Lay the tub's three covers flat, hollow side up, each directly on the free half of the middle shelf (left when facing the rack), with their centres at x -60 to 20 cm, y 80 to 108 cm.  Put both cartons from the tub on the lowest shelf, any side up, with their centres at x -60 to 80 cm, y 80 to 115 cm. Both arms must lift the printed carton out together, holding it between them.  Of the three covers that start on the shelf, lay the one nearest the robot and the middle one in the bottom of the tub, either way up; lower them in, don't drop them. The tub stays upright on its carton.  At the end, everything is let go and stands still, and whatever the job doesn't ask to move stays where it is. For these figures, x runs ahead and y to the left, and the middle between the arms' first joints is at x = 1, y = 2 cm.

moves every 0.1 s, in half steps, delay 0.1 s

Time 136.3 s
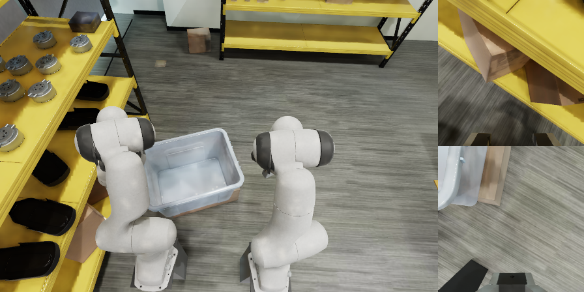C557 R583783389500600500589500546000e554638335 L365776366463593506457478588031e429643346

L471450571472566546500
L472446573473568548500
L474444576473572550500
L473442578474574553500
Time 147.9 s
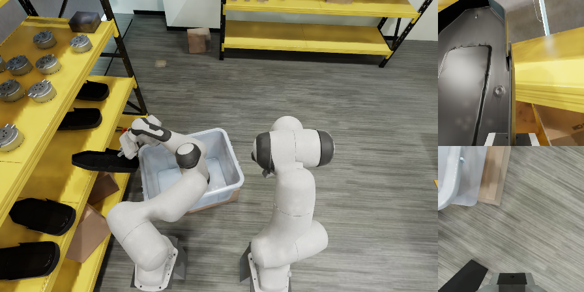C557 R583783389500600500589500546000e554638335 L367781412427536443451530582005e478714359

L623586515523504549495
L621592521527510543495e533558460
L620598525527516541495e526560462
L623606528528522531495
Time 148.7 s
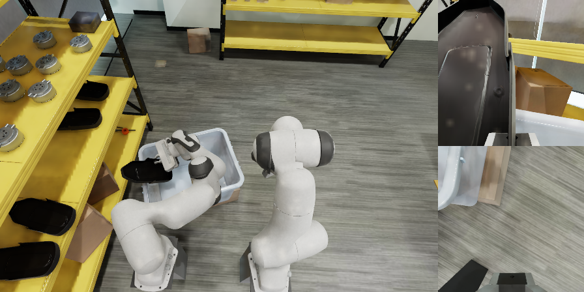C557 R583783389500600500589500546000e554638335 L410810419411529464459488591005e491722347

L652556507524524453495
L654526495519520437495
L650506479512514424495e533344493
L638496463506510416495e512328508
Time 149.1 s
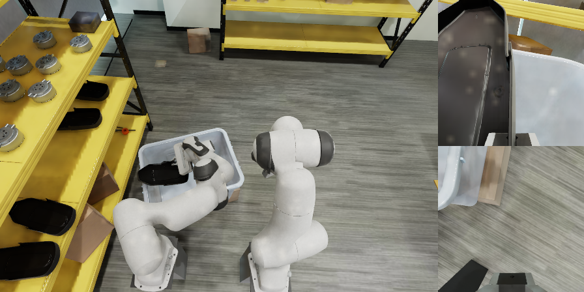C557 R583783389500600500589500546000e554638335 L435822423415551485473482595005e496716343

L626496454499506410495
L614518452495506409495
L605538454493506410495
L580586461493504425495
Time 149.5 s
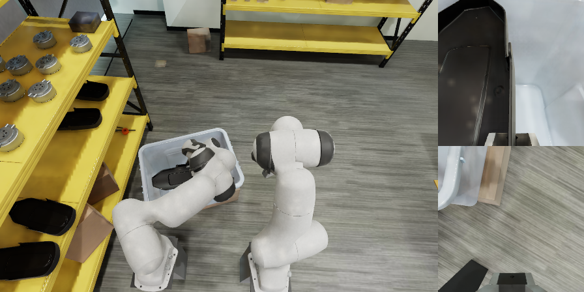C557 R583783389500600500589500546000e554638335 L458824420443582493475491596005e496697345

L559626469495504440495
L530662477497502460495
L510686486497500474495
L497698495500500487495
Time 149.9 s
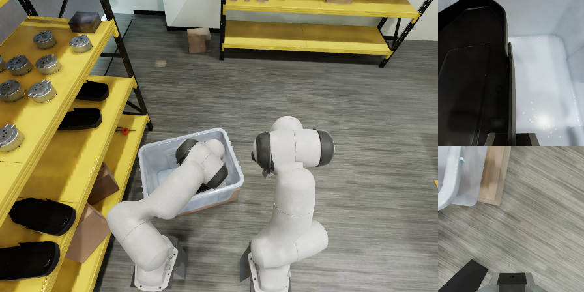C557 R583783389500600500589500546000e554638335 L470838415472596492476501597005e486695353

L489704501500500494495
L489686503
L491664503
L490626505
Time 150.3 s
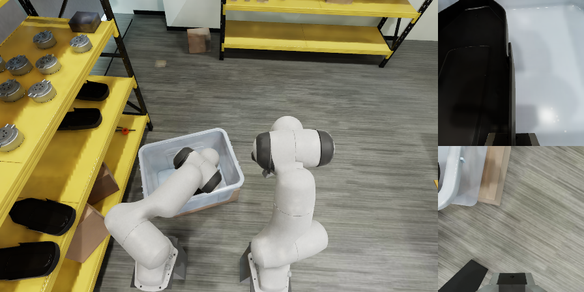C557 R583783389500600500589500546000e554638335 L471862414475596492477503597005e481715356

L491594503
L489568503
L487556500e466558496
L486542498e471542498
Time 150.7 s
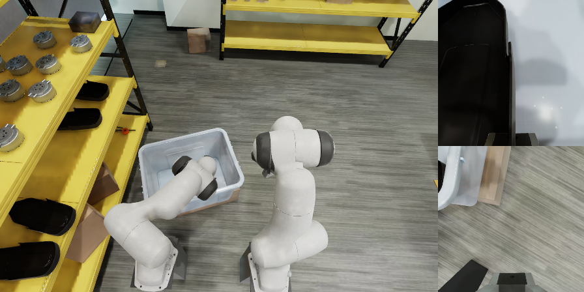C557 R583783389500600500589500546000e554638335 L471874415476597493478501597005e478729355

L483534495
L482530491
L483528489
L483526487
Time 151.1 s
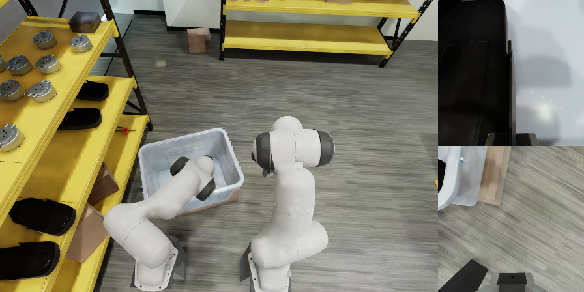C557 R583783389500600500589500546000e554638335 L471875417477597494477501597005e476731355

L484526485
L485524487
L488520490
L493512496
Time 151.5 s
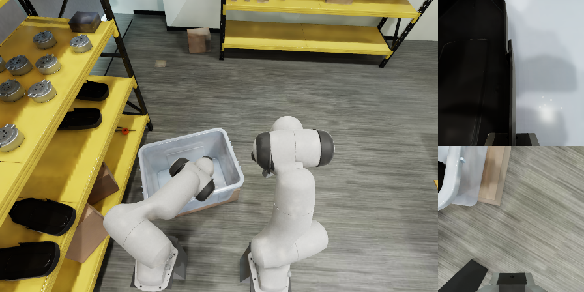C557 R583783389500600500589500546000e554638335 L470877415476597492476502597005e475733355

hold
L501496502
L503492505
L501492502
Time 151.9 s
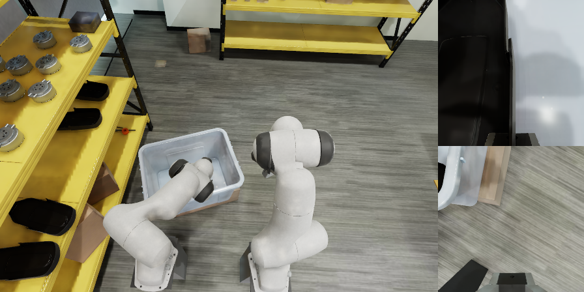C557 R583783389500600500589500546000e554638335 L469879415476597492476502597005e474735354

L499494502
L498494499
L498494499
L498494499
L498494499
L498494499
L499494498
L501494498
L501494498
L501496498500500500525
L499496496500500500525
L499498496500500500522
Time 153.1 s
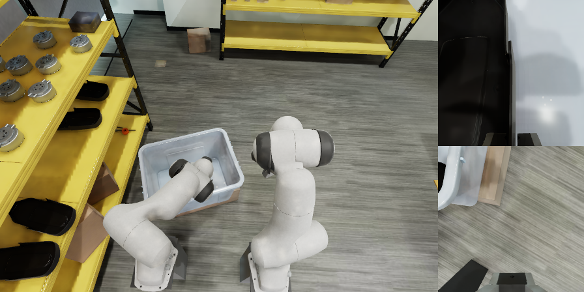C557 R583783389500600500589500546000e554638335 L469879416476597492476502597018e474734354

L499498496
L501500496
L503502497
L503504497
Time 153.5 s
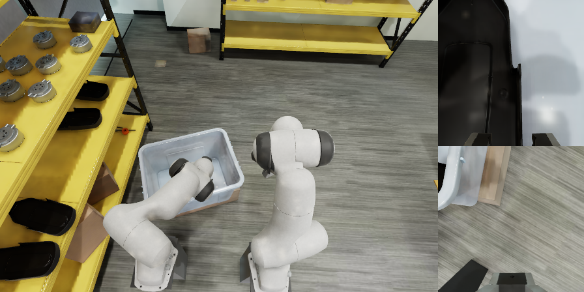C557 R583783389500600500589500546000e554638335 L469878415476597491475502597030e474733355

L504486499
L506468502
L507454504
L509444505
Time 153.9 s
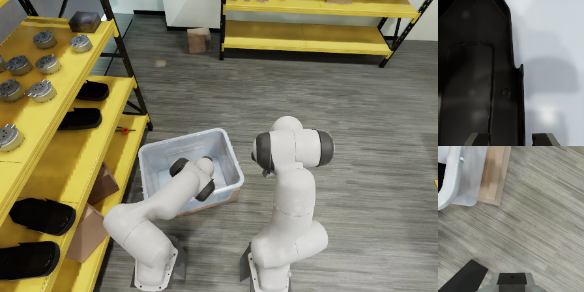C557 R583783389500600500589500546000e554638335 L470876415475597491475502597030e476731355

L507448504
L506456502
L500436500
L496414499
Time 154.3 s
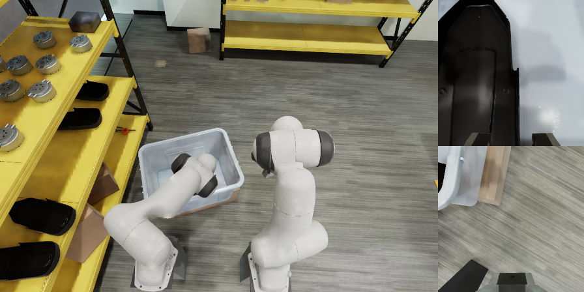C557 R583783389500600500589500546000e554638335 L471869416475596491475502597030e478723356

L485376502505506497500e511366520
L476344503507506496500e508336517
L450326508512508495500
L429322508514510494500
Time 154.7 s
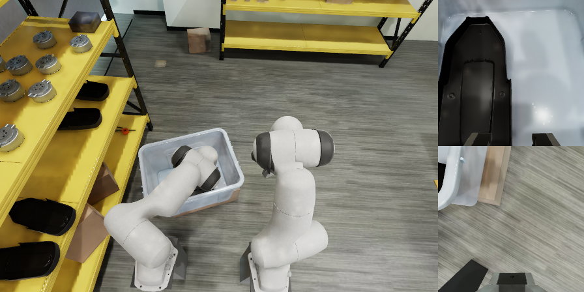C557 R583783389500600500589500546000e554638335 L469854418475597495477499597030e480709358

L393344516520514495500
L365366525526514497500
L342404535531516501500
L329432542532516505500
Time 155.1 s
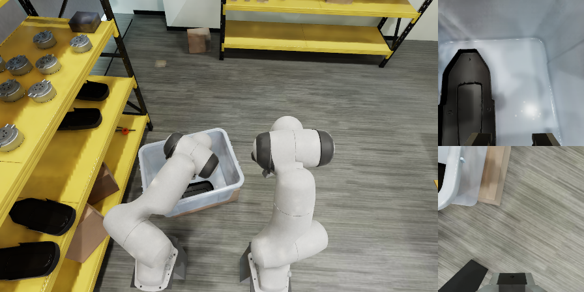C557 R583783389500600500589500546000e554638335 L452829422476597510483486598030e475687360

L325456549531514515500
L327468557529514523500
L331466565525508536500
L335466570519506547500
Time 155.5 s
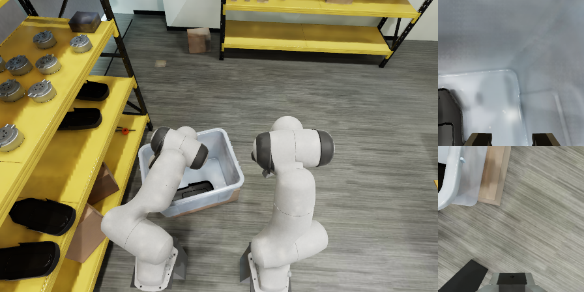C557 R583783389500600500589500546000e554638335 L429821426470593522488473596030e467684363

L341458574512500558500
L349452581510496564500
L356444585508492559500
L361438588505492554500
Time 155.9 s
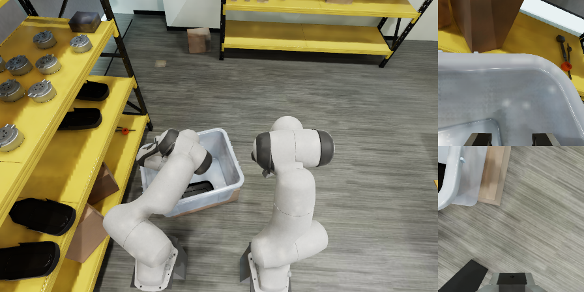C557 R583783389500600500589500546000e554638335 L403811432447582524493468595030e472690362

L360436586504492543500
L355434580503492532500e472576519
L352432577502494521500
L351432575500496513500
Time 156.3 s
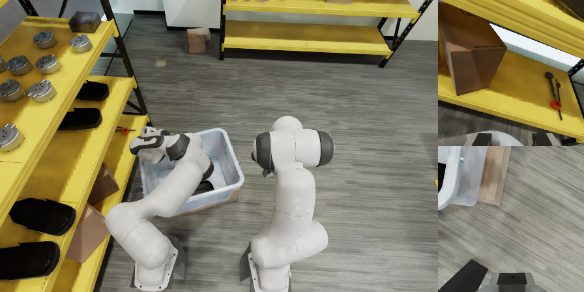C557 R583783389500600500589500546000e554638335 L381798440430568520494467594030e474698362

L351432575499498502500
L349430574501500496500
L351428573501502490500
L354422572501502484500
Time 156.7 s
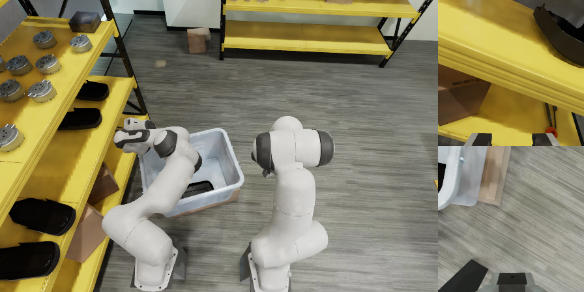C557 R583783389500600500589500546000e554638335 L358786446426565517492466594030e461696367

L356422570500504479500
L358424571502504473500
L357432568502508471500
L353438567503508470500
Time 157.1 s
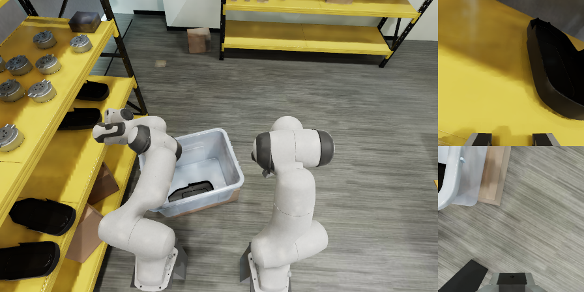C557 R583783389500600500589500546000e554638335 L334775451432571516487467593030e439689370

L366458559504510472500
L378476552505512474500
L408500542504512478500
L433518537503512482500
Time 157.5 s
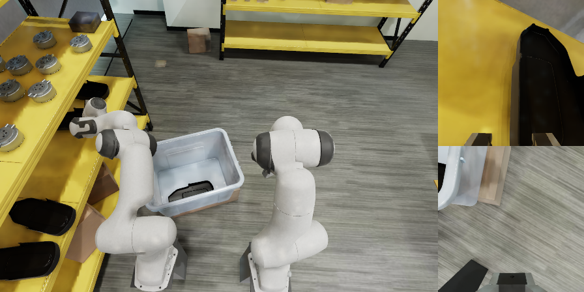C557 R583783389500600500589500546000e554638335 L313767455443580518483468593030e416685367

L463522533503510490500
L484522533503508497500
L495522530502508501500
L502520528500506500500
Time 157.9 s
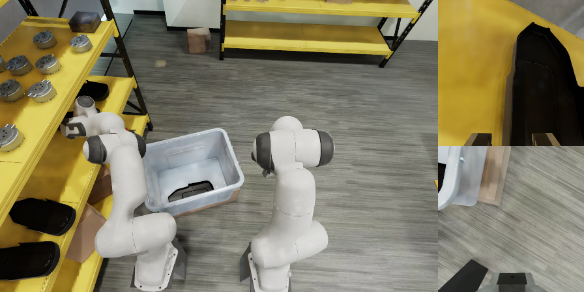C557 R583783389500600500589500546000e554638335 L307767456449583520483467593030e406688365

L499518525
L496514522
L494510521501506502500
L494500521503504503500
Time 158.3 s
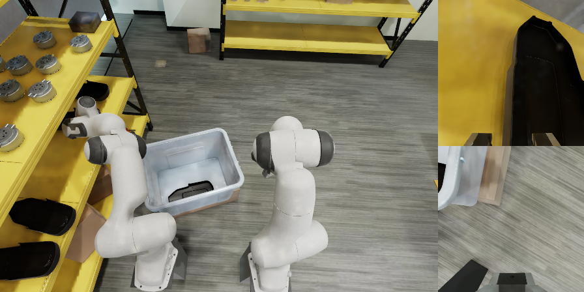C557 R583783389500600500589500546000e554638335 L308770457449584519484469594030e406689365

L496492520504504501500
L499486518
L501484511
L501490504
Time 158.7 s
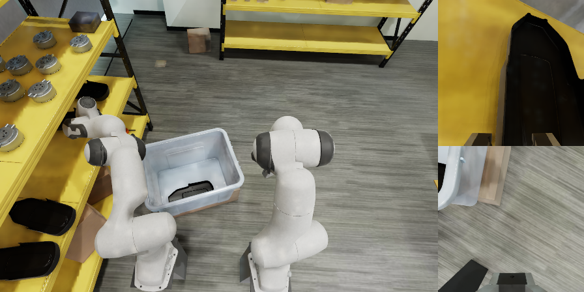C557 R583783389500600500589500546000e554638335 L307770459449583521486468594030e405693365

L501496498
L502500494
L502500494
L502500494
L502500494
L501500496
L501500496
L503500497
L503500497
hold
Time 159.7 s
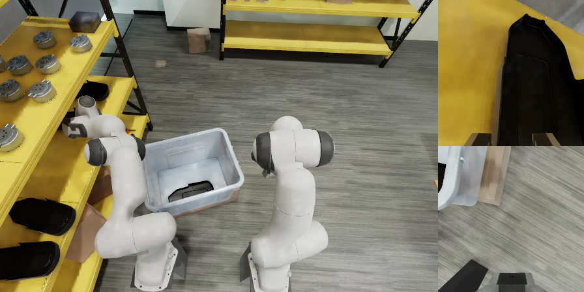C557 R583783389500600500589500546000e554638335 L307770460449583521486467593030e404693365

L502498499
L502496499
L502496501
L496512507498500491500
L488526513497500480500
L485540514500500479500
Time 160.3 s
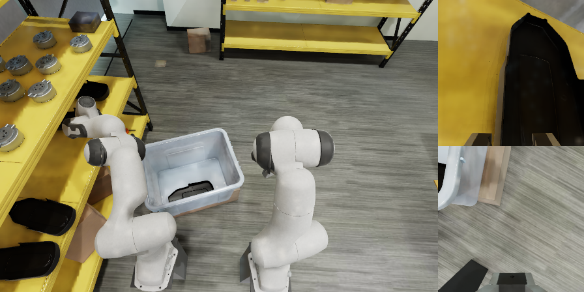C557 R583783389500600500589500546000e554638335 L307771459451585520485469594030e404693364

L479548515503502484500
L475556514505504489500
L480566511505504491500
L486552513506504495500
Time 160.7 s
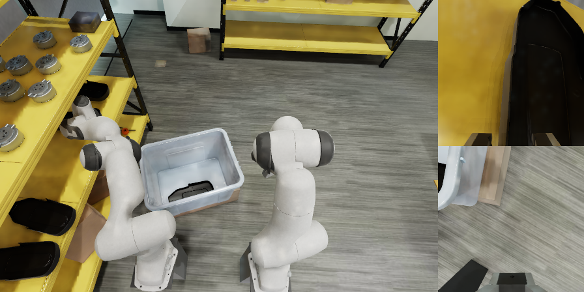C557 R583783389500600500589500546000e554638335 L306775459459589519482472594030e399697363

L487534515
L490518514
L492508514
L492506512
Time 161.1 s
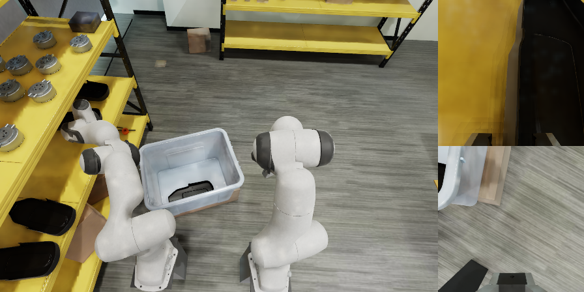C557 R583783389500600500589500546000e554638335 L305780459460590520483471594030e397702362

L491506510
L491506510
L495502511
L498494514
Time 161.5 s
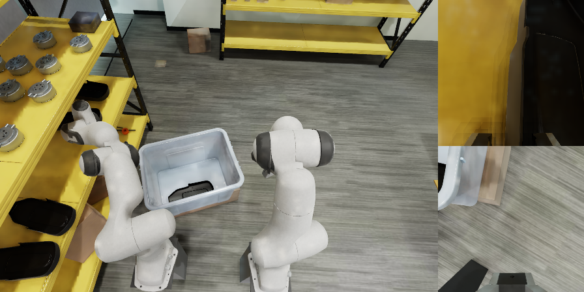C557 R583783389500600500589500546000e554638335 L304782459461590520482471594030e396704361

L502490513
L503488509
L503492503
L501496498
